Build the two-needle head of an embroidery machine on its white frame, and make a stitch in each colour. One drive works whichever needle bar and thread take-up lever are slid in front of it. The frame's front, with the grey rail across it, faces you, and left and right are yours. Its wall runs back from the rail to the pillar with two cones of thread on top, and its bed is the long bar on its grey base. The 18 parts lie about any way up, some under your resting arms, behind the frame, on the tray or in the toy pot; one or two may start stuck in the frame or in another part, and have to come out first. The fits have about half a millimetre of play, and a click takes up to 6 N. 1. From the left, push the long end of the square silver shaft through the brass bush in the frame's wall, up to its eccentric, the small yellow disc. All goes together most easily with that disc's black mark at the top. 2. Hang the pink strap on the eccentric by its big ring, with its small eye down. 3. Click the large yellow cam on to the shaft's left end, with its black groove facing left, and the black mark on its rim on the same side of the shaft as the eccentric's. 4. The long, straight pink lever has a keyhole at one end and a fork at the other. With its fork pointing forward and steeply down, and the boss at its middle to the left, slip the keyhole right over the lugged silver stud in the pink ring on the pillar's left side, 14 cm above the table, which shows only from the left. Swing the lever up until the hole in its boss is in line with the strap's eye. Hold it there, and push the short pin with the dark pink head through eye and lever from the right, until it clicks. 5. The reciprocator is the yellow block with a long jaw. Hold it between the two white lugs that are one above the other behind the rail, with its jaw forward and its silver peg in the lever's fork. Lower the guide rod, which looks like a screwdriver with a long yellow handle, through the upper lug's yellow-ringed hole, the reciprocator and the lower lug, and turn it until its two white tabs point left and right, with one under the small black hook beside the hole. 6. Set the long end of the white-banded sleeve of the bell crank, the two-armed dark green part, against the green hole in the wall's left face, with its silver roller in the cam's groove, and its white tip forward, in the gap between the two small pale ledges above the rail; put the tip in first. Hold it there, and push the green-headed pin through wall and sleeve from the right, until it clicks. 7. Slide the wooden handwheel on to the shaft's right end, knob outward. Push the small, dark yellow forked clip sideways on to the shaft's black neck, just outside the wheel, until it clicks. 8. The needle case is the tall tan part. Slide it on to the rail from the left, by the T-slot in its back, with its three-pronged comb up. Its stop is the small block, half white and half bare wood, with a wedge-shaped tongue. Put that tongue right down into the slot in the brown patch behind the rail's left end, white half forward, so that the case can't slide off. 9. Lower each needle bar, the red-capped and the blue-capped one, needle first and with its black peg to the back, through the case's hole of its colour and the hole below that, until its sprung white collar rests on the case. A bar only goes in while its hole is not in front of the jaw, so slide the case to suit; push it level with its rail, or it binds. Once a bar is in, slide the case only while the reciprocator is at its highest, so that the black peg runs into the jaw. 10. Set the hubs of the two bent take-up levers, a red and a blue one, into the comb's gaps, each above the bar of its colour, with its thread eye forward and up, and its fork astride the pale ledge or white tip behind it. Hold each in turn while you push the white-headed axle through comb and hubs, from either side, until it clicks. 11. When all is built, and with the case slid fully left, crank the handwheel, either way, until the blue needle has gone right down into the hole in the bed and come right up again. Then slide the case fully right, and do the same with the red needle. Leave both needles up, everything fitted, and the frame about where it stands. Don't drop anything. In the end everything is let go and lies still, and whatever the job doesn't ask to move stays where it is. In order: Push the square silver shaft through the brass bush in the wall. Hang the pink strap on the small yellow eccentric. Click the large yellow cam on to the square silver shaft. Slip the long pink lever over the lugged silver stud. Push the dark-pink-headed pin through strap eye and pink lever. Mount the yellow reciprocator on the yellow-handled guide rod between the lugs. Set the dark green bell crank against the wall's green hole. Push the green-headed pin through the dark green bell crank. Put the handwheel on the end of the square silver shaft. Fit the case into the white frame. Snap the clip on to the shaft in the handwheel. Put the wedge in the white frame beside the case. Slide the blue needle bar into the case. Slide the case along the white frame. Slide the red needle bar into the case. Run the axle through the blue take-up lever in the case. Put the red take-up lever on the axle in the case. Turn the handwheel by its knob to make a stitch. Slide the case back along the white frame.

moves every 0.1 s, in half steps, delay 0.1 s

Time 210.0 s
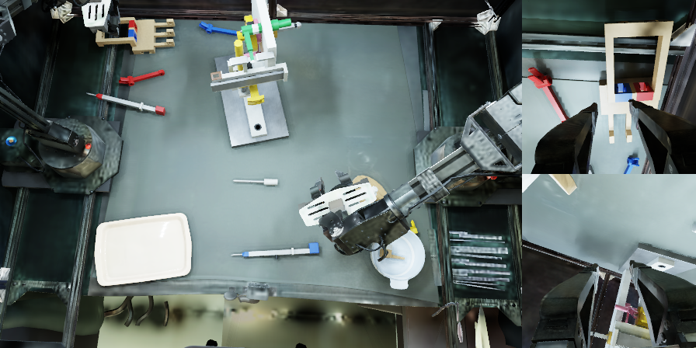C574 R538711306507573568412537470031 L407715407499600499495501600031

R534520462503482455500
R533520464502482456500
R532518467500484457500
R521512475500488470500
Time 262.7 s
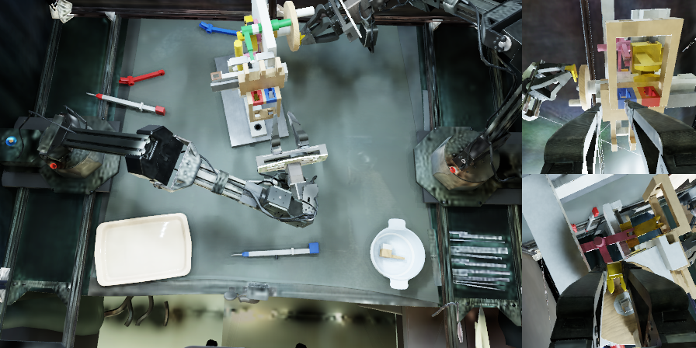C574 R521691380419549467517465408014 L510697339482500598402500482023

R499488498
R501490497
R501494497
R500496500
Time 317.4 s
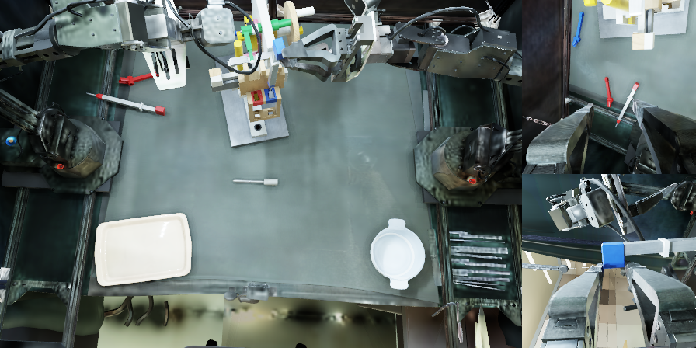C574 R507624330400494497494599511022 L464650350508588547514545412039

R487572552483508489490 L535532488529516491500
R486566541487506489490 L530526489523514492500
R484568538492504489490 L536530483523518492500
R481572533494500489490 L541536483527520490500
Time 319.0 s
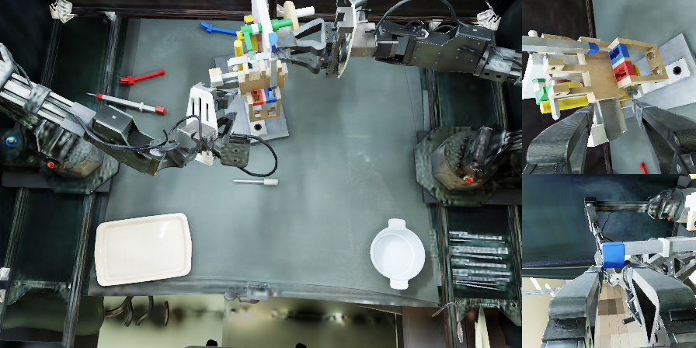C574 R505638341400501503501600499022 L487677335556552564490581442039

L512524489506508499500
L511524490506508499500
L511522490504508500500
L512522489504508500500
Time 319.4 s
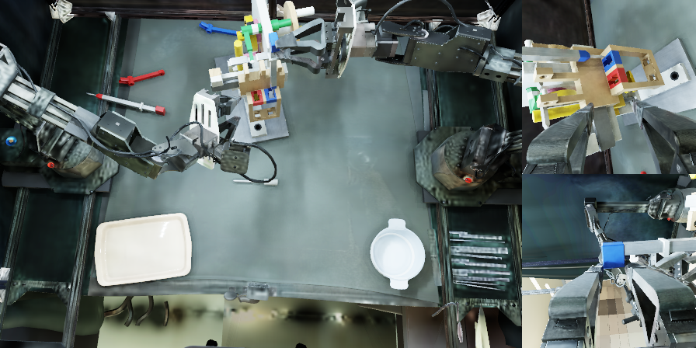C574 R505638341400501503501600499022 L489680334559550563489582444039

L509518491504506500500
L505514493
L504512495
L504508495
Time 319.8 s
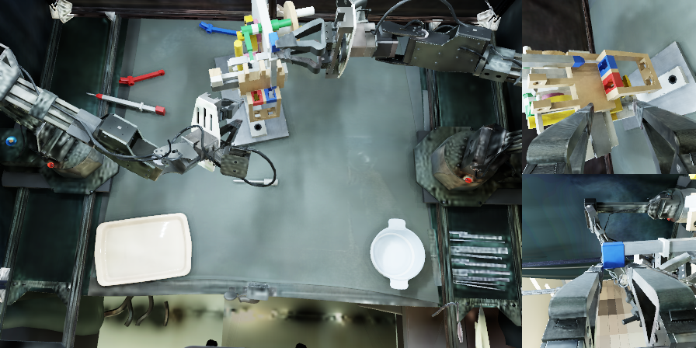C574 R505638341400501503501600499022 L490681334561549562488583445039

L503508496
L502508495
L503504496
hold
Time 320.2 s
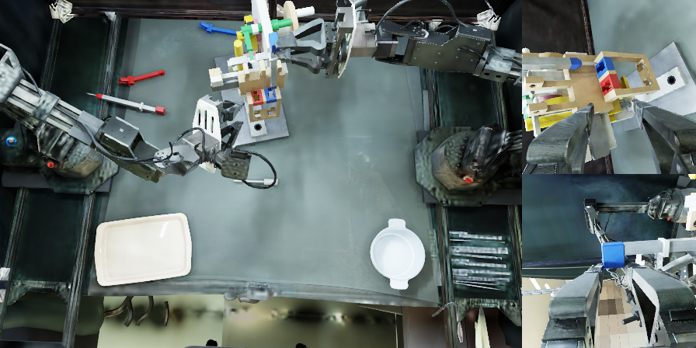C574 R505638341400501503501600499022 L490682333561549562487583446039

hold
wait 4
R498506501501502502490
R498512501
R500516500497502504490
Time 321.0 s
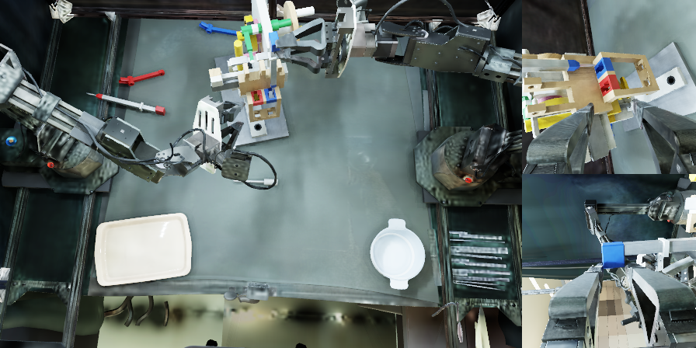C574 R505639342400500504500600501022 L490682333561549562487584447039

R499518498
R498520496
R498520496
R500518496
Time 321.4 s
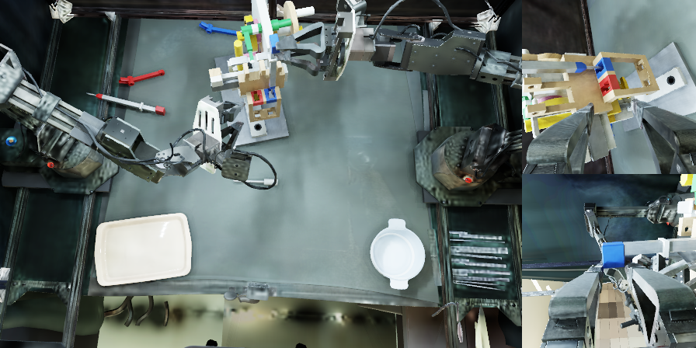C574 R505642342400498505498600500022 L490682333561549562487584446039

R498518496
R497518495
R497518495
R499512494
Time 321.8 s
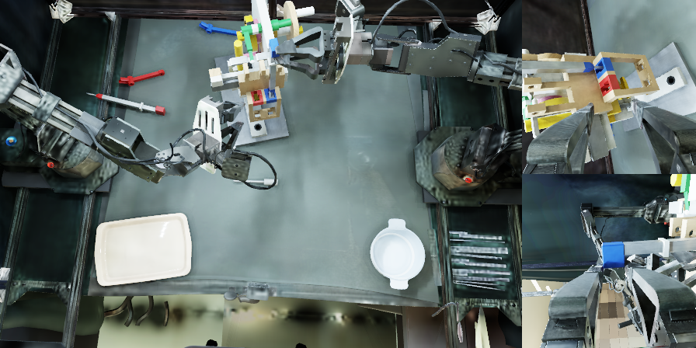C574 R505645342400499505499600500022 L490682333561549562487584446039

R500506496
R499502494
R500500496
R498500496
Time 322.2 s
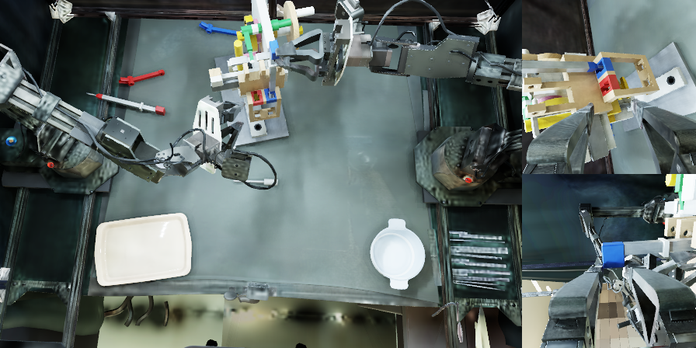C574 R505646342400499505499600499022 L490682333561549562487583446039

R498500496
R498502496
R500500496
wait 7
R500502500
R499506498
R499510498
R499510498
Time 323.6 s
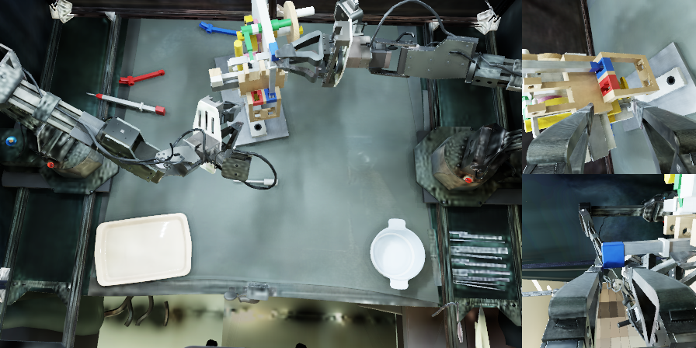C574 R505646341400499504498600499022 L490682333561549562487583446039

R499512498
R498514501
R499516498
R499516498
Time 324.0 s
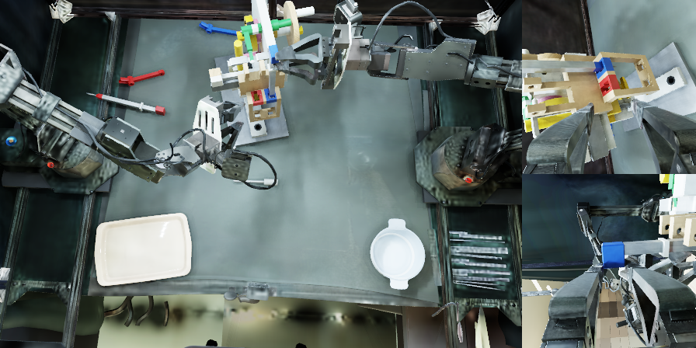C574 R505648341400499504498600499022 L490682333561549562487583446039

R499512498
R498508501
R498506501
R498506501
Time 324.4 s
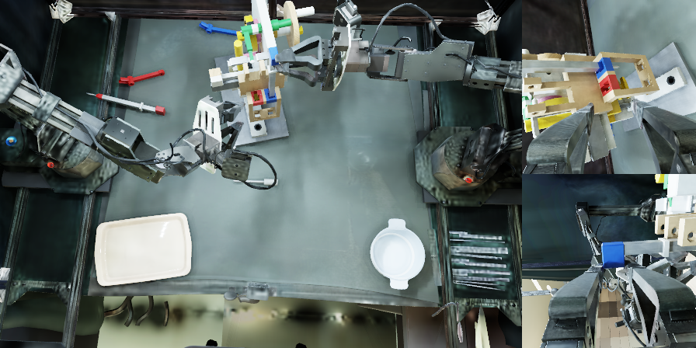C574 R505649341400498504498600499022 L490682333561549562487583446039

hold
hold
hold
hold
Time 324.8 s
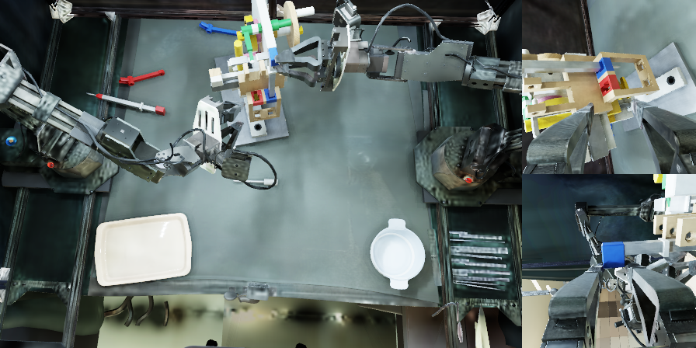C574 R505650341400499504499600499021 L490682333561549562487583446039

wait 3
R500512500
R500524500
R500532500
R500536500
R500536500500502500490
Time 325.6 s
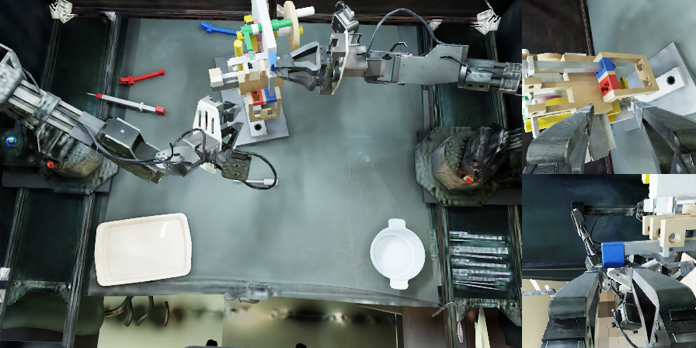C574 R505654341400499504499600499021 L490682333561549562487583446039

R499536503
R501534502
R501536502
R500536500
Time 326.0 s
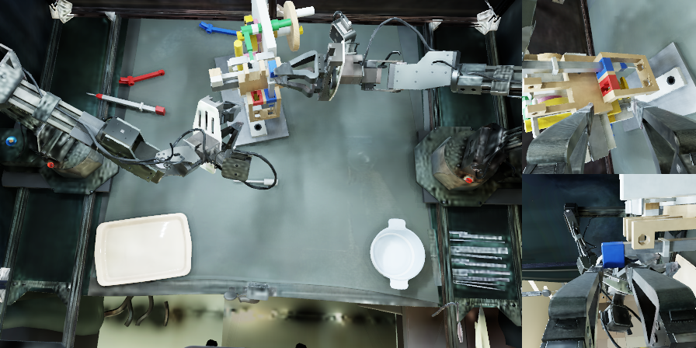C574 R505661341400499505499600500021 L490682333561549562487583446039

R499534503
R501522502
R501518502
R501516502
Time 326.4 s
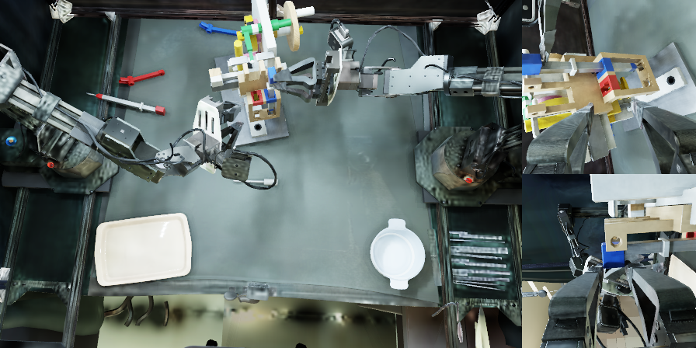C574 R504666341400499505499600499021 L490682333561549562487583446039

R501516502
R501510502
R501508502
R501508502
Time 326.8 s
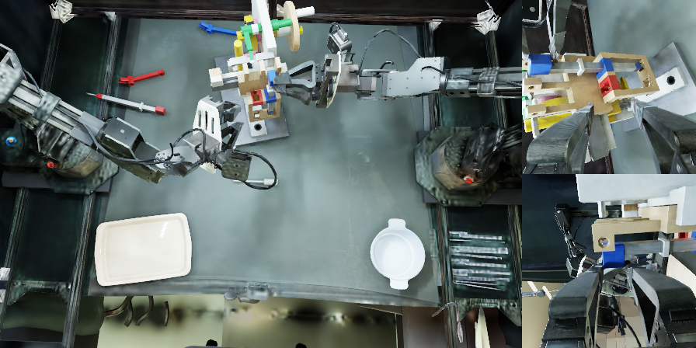C574 R504668341400499505499600499021 L490682333561549562487583446039

R501510502
R501510502
R501512502
R501512502
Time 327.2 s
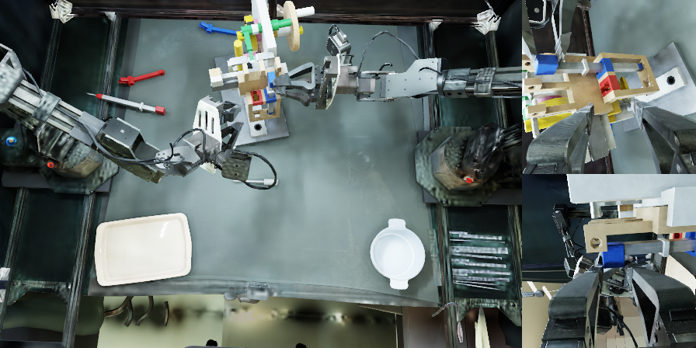C574 R504670341400499505499600499021 L490682333561549562487583446039

R501508502
hold
hold
hold
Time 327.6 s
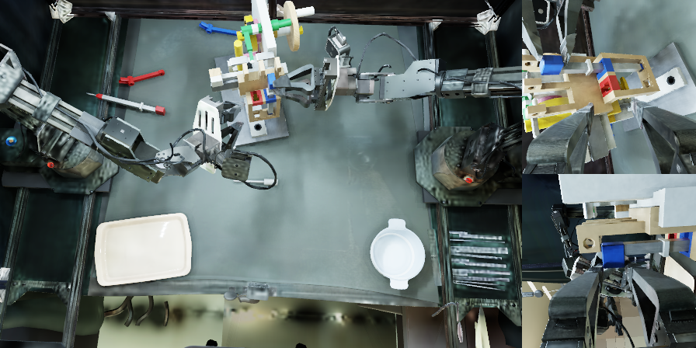C574 R504671341400499505499600499021 L490682333561549562487583446039

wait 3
R501508502
R500514500
R500520500
R500514500
R500514500
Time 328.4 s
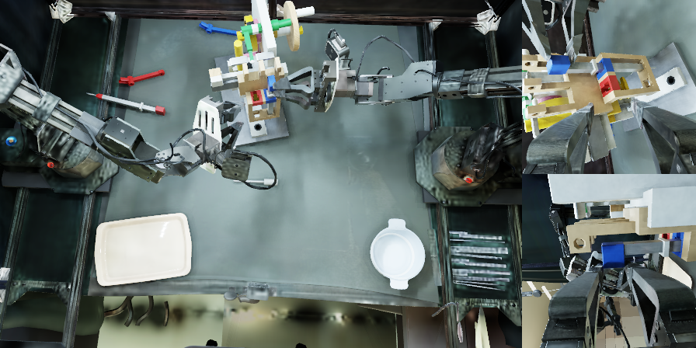C574 R504674341400499505499600499021 L490682333561549562487583446039

R500512500
R500514500
R500514500
R500508500
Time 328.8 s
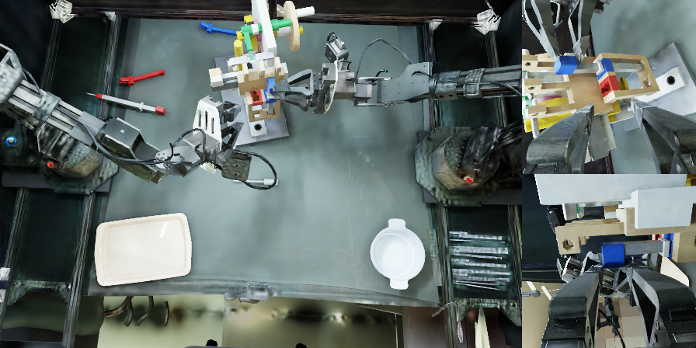C574 R504676341400499505499600499021 L490682333561549562487583446039

hold
hold
hold
R500502500499500498514
R500502500500500500514
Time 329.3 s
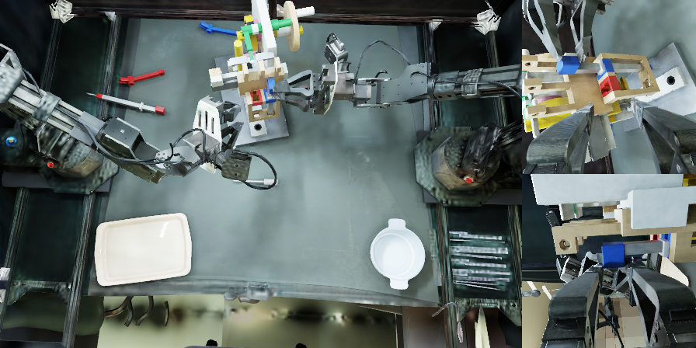C574 R504676341400498505498600499022 L490682333561549562487583446039

R500502500500500500512
hold
hold
hold
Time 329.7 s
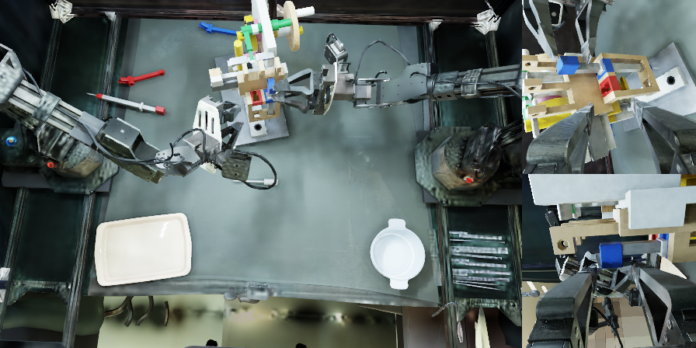C574 R504676341400499505498600499034 L490682333561549562487583446039

hold
R512498501
R524498499
R522494499
R523490501
R522488499
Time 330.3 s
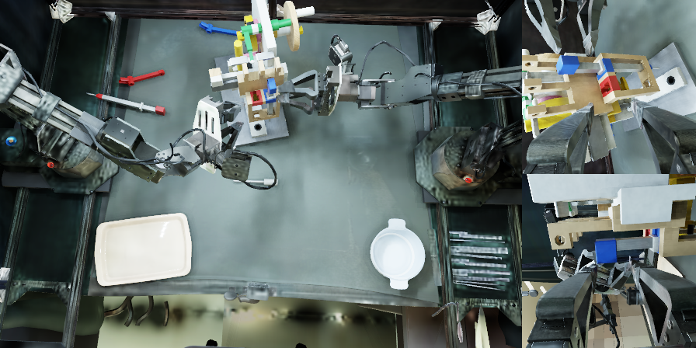C574 R507678341400500505500600499034 L490682333561549562487583446039

R521488500
R520490499
R521490500
R521490500
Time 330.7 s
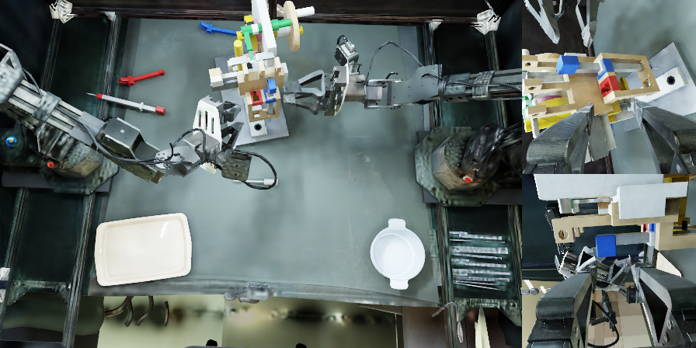C574 R511678341400500504500600499034 L490682333561549562487583446039

R519490501
R512490501
R507492501
R503492501
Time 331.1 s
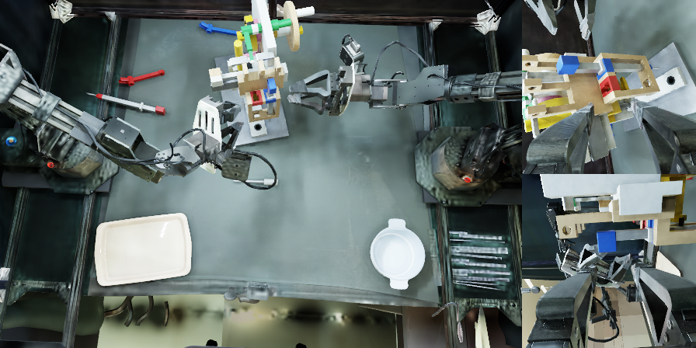C574 R513677341400499505499600500034 L490682333561549562487583446039

R503492501
R503492501
R502490499
R502494499
R500496500
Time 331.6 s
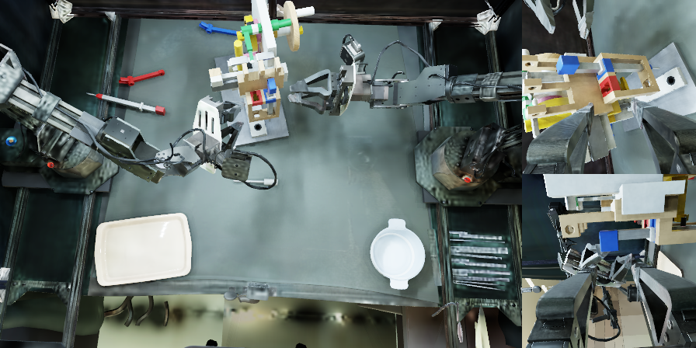C574 R513677341400499504499600499034 L490682333561549562487583446039

R500498500
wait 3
R503524514500500500472 L471488504496490505500
R505548527502498499472 L443474508490480507500
R507562535501498497485 L432466509489478508500
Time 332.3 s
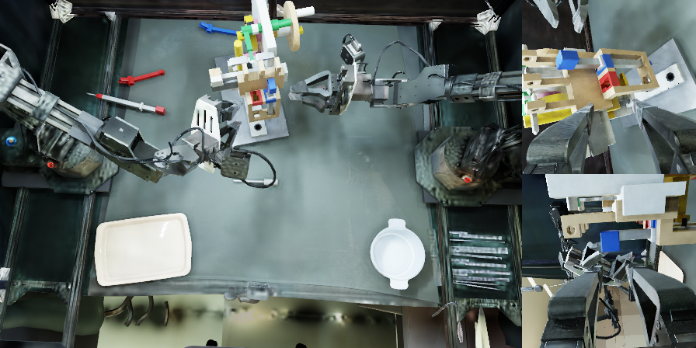C574 R513679343400498504498600499006 L486681334556552564489582444039

R502566533500498496494 L427472512487476509500
R495568534 L422480514484474513500
R494554523 L440486511488480511500
R496530514 L439490514486478512500
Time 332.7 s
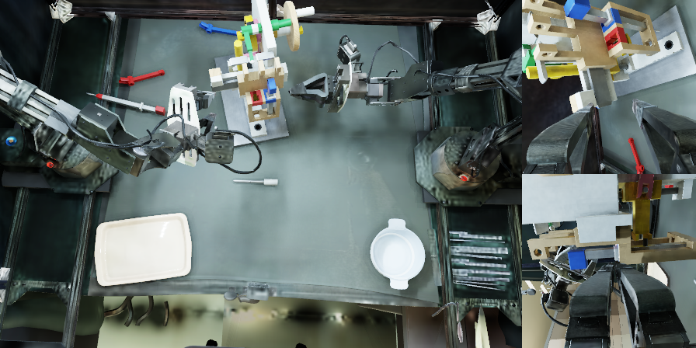C574 R514688348400500504500600499000 L475677336544560567493577436039

R493508504 L431494519483474516500
R495502503 L425496524480468517500
R495502503 L425500529478466518500
R495502503 L429502528478464518500
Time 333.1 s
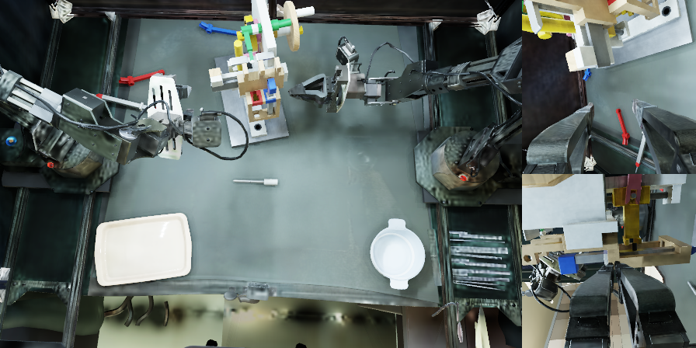C574 R514691348400500503500600498000 L461676339526572565498567426039

R495500503 L434504526480464517500
L440508523480464517500
L441510522479464516500
L448510521478464514500
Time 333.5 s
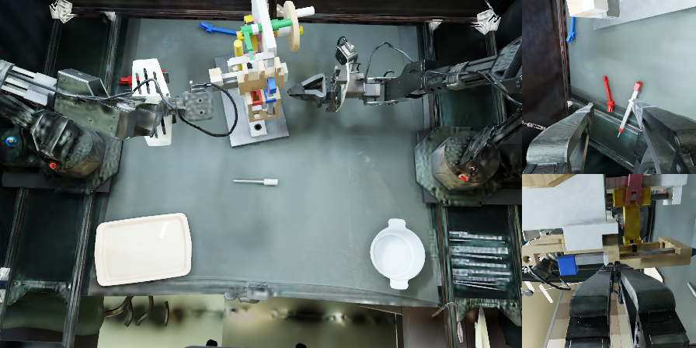C574 R513691349400500503500600499000 L450677343505581558509558419039

L449510520480464513500
L456512519480462513500
L459514517480462513500
L464516517481460510500
